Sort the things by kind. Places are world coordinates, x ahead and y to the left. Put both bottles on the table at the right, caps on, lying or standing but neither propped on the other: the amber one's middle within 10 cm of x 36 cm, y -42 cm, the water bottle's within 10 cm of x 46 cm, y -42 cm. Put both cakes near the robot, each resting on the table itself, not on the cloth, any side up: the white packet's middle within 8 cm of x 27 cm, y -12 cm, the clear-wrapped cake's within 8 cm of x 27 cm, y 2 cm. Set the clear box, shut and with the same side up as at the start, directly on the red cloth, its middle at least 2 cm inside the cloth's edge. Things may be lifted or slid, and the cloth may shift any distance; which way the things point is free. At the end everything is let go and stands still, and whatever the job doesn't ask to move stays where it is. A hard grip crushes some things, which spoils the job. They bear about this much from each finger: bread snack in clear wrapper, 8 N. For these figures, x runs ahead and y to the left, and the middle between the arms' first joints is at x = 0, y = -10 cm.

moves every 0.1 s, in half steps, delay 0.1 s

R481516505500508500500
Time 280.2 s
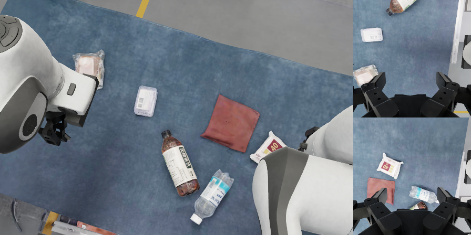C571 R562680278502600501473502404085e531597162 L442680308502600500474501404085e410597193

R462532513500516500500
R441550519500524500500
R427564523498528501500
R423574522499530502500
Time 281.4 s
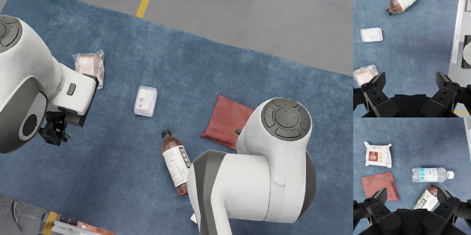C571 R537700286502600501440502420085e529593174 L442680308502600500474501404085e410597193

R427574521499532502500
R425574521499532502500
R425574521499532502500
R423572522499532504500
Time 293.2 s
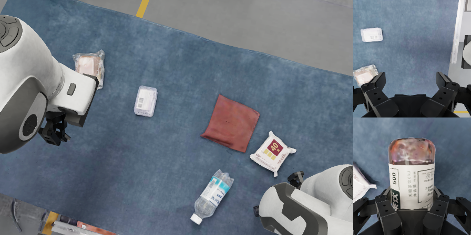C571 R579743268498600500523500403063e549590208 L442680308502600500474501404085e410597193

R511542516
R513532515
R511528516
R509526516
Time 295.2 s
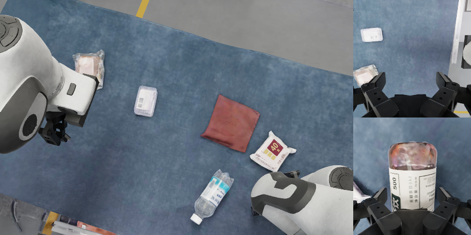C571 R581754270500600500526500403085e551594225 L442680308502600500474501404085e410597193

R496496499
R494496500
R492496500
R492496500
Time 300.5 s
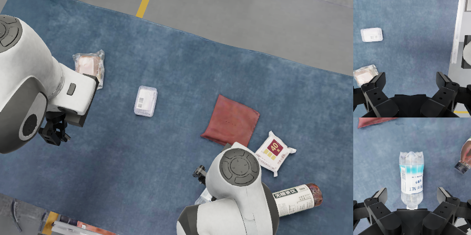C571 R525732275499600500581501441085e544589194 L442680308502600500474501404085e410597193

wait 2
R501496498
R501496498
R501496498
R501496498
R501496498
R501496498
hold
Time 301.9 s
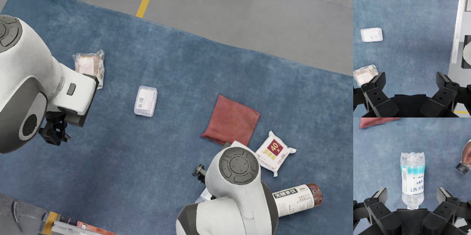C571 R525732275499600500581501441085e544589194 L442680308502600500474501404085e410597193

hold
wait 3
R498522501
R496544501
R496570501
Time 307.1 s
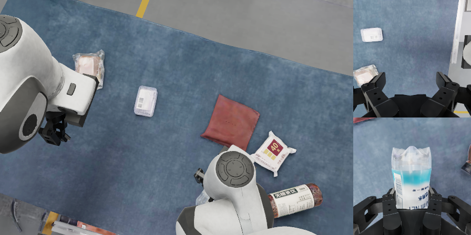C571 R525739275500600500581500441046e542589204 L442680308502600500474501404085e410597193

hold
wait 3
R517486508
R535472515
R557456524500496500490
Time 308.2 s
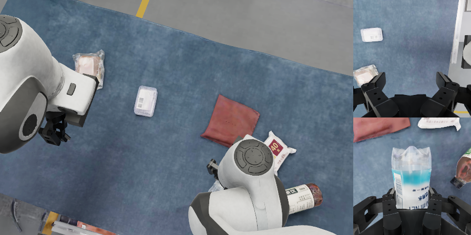C571 R534734281500600501581501441046e544589200 L442680308502600500474501404085e410597193

R586444526498494501490
R588452525498494501490
R591458526496494499490
R593466526496494499490
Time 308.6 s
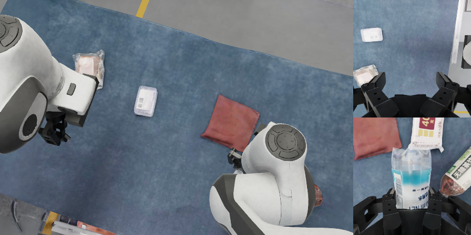C571 R547727286499600502581501442046e547589196 L442680308502600500474501404085e410597193

R593472528496494499490
R594482530496494499490
R594490532496494499490
R595496533494494500490
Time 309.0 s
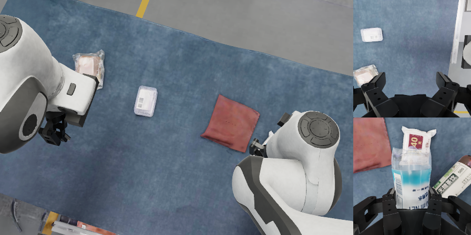C571 R560723291500600503582502443046e549589198 L442680308502600500474501404085e410597193

R595500533494494500490
R593502534494494502490
R589502537494496502490
R589500537494496502490
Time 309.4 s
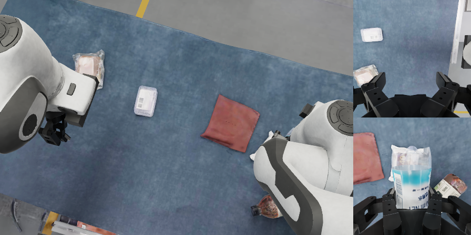C571 R574723296501600503584501445046e549589204 L442680308502600500474501404085e410597193

R588500538494496502490
R588500540495496504490
R588502540495496504490
R588512538493496504490
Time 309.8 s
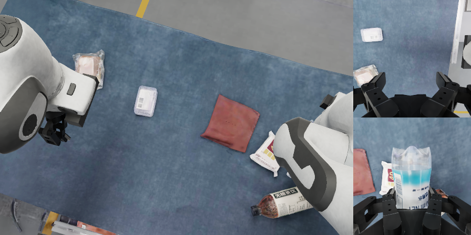C571 R585723301502600502584500446046e549590212 L442680308502600500474501404085e410597193

R586522538493496504490
R576542535495496504490
R567560533495496504490
R549578526495494505490
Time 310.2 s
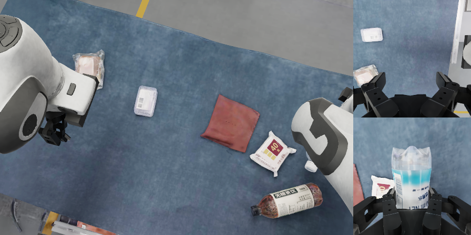C571 R599726307502600501585499447046e549594225 L442680308502600500474501404085e410597193

R536590523497494505490
R520596519
R508590514
R503572512
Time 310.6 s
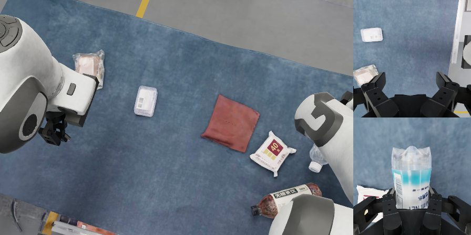C571 R605738308501600499586499449046e550600238 L442680308502600500474501404085e410597193

R499556513
R499542513
R499532513
R501526510
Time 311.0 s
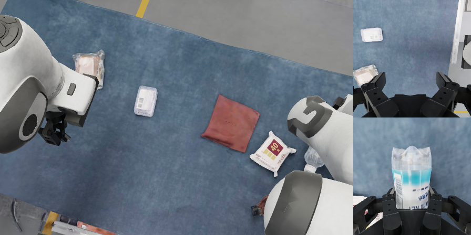C571 R605747308501600498586498449046e551605245 L442680308502600500474501404085e410597193

R500518508
R500516508
R498514509
R496514509
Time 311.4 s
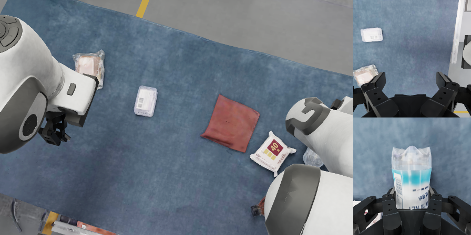C571 R605751309501600498586498449046e552607247 L442680308502600500474501404085e410597193

R496516507
R498514507
R495514505
R495514505
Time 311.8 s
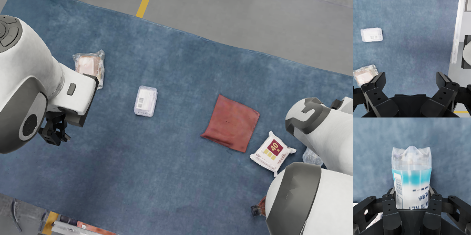C571 R605753309501600499586499449046e553608248 L442680308502600500474501404085e410597193

R495514504
R495514504
R495512504
R495512504
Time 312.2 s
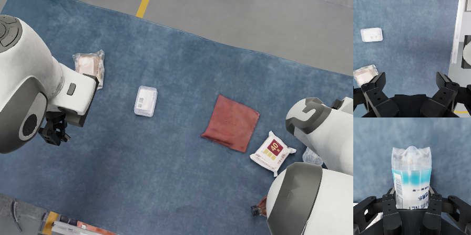C571 R606753309501600499586499449046e553608248 L442680308502600500474501404085e410597193

R495512504501498502539
R495512504501498502539
R495512504501498502539
R496512501501500502531
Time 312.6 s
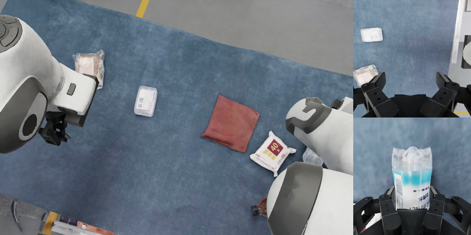C571 R605753310500600500586499450059e553608248 L442680308502600500474501404085e410597193

R498508499501500502522
R501502498501500502512
hold
R500494500
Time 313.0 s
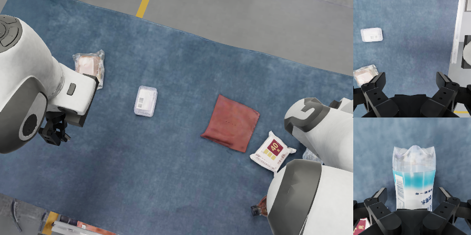C571 R605755310500600500587500450085e553609249 L442680308502600500474501404085e410597193

R498494501
R496496499
R496496499
R496496499
R497496497
R497496497
R497496497
R497496497
R497496497
R497498497
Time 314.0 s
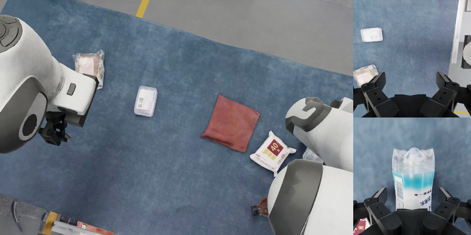C571 R605755310500600500587500450085e554609249 L442680308502600500474501404085e410597193

R497498497
R496500495
R496500495
R499500496
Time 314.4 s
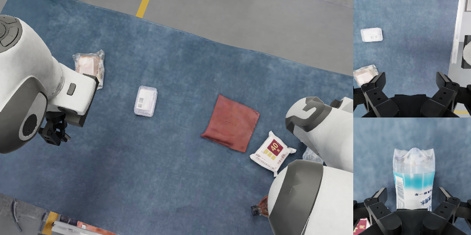C571 R605754310499600500587500450085e554609249 L442680308502600500474501404085e410597193

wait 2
R499474498
R499448498
R498422499
R496406499
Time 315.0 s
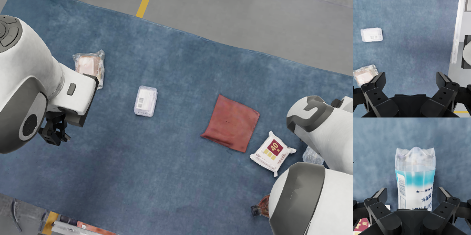C571 R605752310498600500587502450085e553607247 L442680308502600500474501404085e410597193

R482402501499506496500
R468406505499508496500
R445432511497510497500
R428458518497512497500
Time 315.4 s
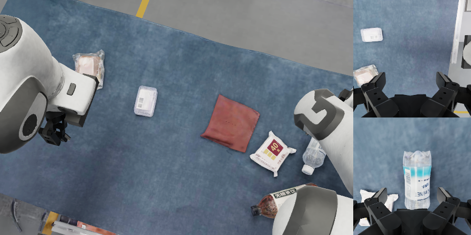C571 R603738312498600501586502449085e552601239 L442680308502600500474501404085e410597193

R445482511496508495500
R449492512496508495500
R455496511496508495500
R460492513496508495500
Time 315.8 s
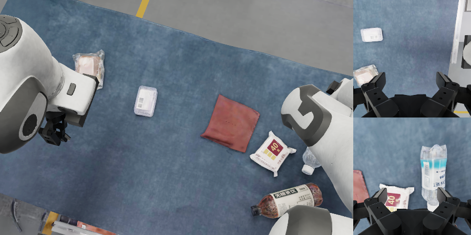C571 R593734315497600501584503445085e549598234 L442680308502600500474501404085e410597193

R470492511496506495500
R474490510498506494500
R477490508499506496500
R479490508499504496500
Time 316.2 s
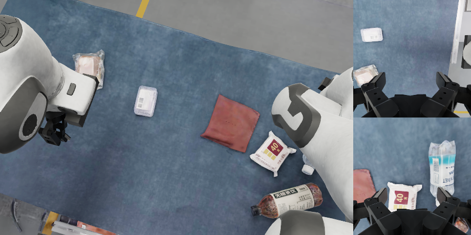C571 R588733316498600500582502443085e547598234 L442680308502600500474501404085e410597193

R479492508499504496500
R479492508498504494500
R481492507496504495500
R481494505496504495500
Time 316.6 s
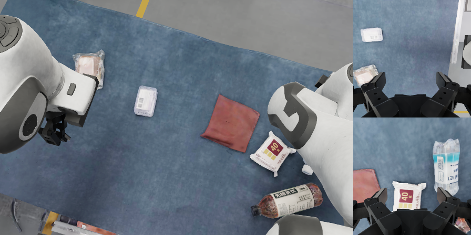C571 R585731318498600501581502442085e546597233 L442680308502600500474501404085e410597193

R483494507
R489496505
R495498504
hold
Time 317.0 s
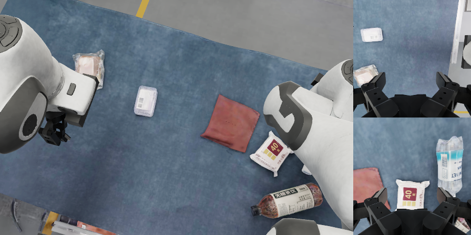C571 R583730318498600500581502441085e546597232 L442680308502600500474501404085e410597193

hold
hold
hold
hold
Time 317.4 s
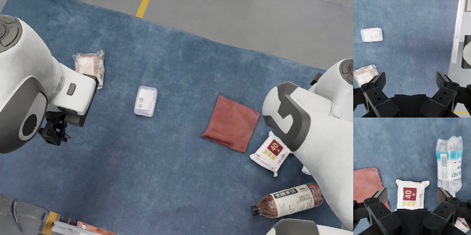C571 R583730318499600500580501440085e546597232 L442680308502600500474501404085e410597193

hold
R504500501
R506500500
R504500501
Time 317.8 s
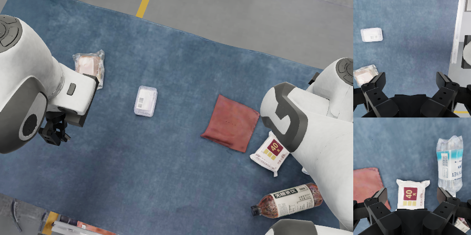C571 R582730318500600499580500440085e545597232 L442680308502600500474501404085e410597193

hold
hold
hold
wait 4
R507524509500500500467
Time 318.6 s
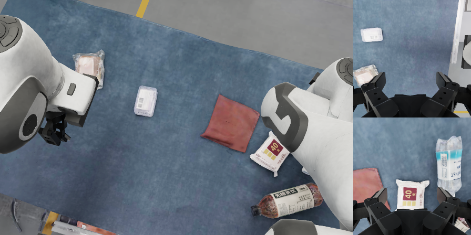C571 R582730318500600499580500440085e545597233 L442680308502600500474501404085e410597193

R511548516500500500467
R515576525500498500470
R517598532502498501480
R516610535502498501490
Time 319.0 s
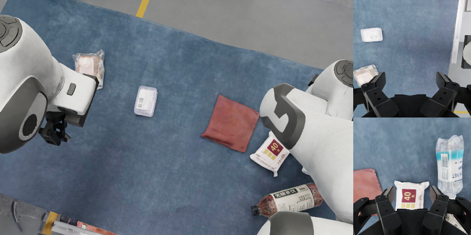C571 R583734318500600499580499440057e545599236 L442680308502600500474501404085e410597193

R516616533
R514604527
R511592524
R496560507
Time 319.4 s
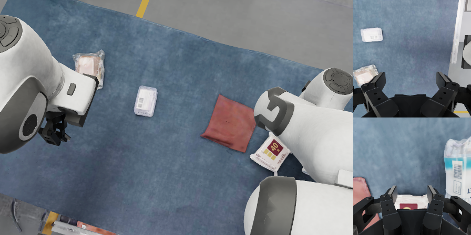C571 R584747320501600498580498440052e546605246 L442680308502600500474501404085e410597193

R483534490505500503500
R468514469507504502500
R457504450507508504500
R449500429507518504500
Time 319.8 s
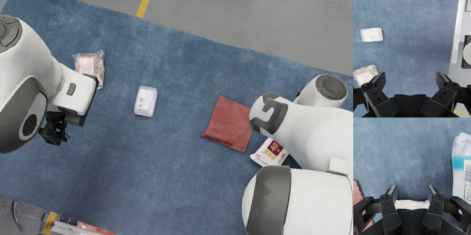C571 R583754319501600497581497441052e546608249 L442680308502600500474501404085e410597193

R444496418505528503500
R444492418505538503500
R445490422507546502500
R451488429506550500500
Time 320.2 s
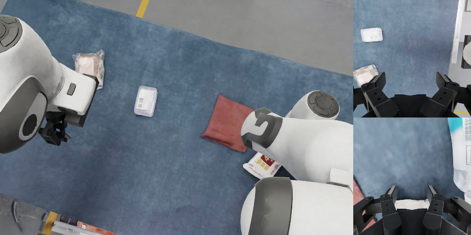C571 R577755309500600497573498431052e544605245 L442680308502600500474501404085e410597193

R456490431506552500500
R457490437506552500500
R456490440506552500500
R450492441506552500500
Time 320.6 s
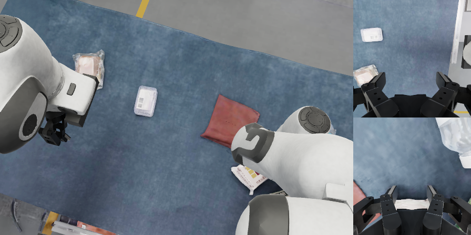C571 R570755300500600498554498416052e542601241 L442680308502600500474501404085e410597193

R444492443504552501500
R433492446504550501500
R426492450504546499500
R419492456506538498500
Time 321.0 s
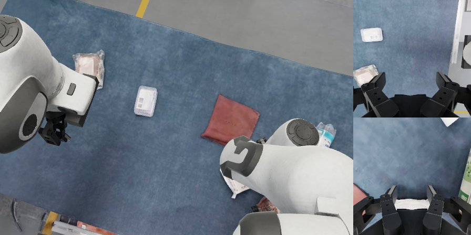C571 R564755294500600498535498406052e540599237 L442680308502600500474501404085e410597193

R416492459506532498500
R415492466506522500500
R417492471504514501500
R417494478504506501500
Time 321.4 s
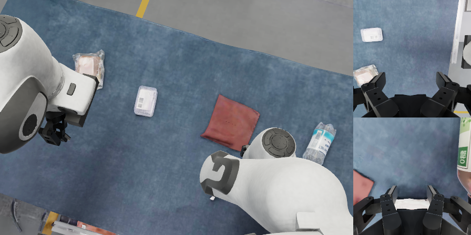C571 R550755288500600498520498402052e535597233 L442680308502600500474501404085e410597193

R416494482504498501500
R412496483506492500500
R412498483506486500500
R413498479504484501500
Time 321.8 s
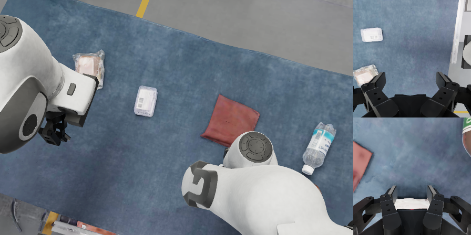C571 R537754287500600498522498402052e531596231 L442680308502600500474501404085e410597193

R415498478504484499500
R416496476504486499500e471496479
R416496474504488501500
R424496474504490501500
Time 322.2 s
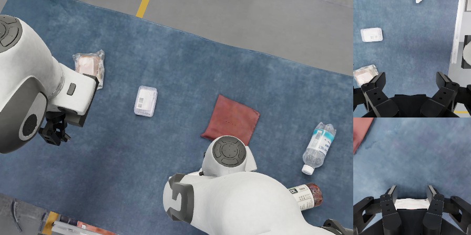C571 R524755284500600498530498405052e527596229 L442680308502600500474501404085e410597193

R432498473504494501500
R467482485
R496466493
R512440497504504501533
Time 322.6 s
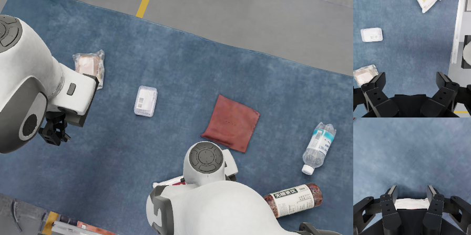C571 R514755282500600498535498406052e524596227 L442680308502600500474501404085e410597193

R515420494503504503533
R505408488501504504530
R495400483500504506521
R493400481500504508512
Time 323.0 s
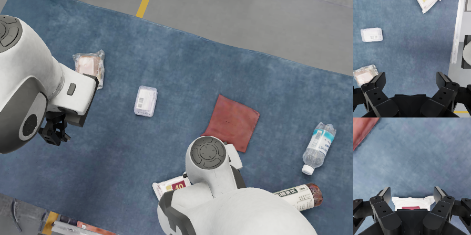C571 R516745284503600500535499406078e533592219 L442680308502600500474501404085e410597193

R493400481502504508500
R499428484502504506500
R504456484
R504480484
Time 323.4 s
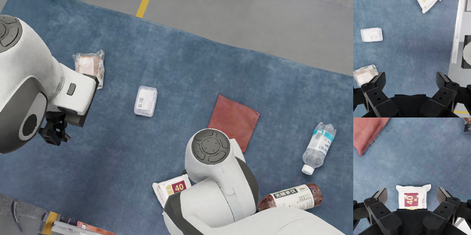C571 R515734283501600500535499406085e545589207 L442680308502600500474501404085e410597193

R504496486
R505500488
R506500490
R504500493
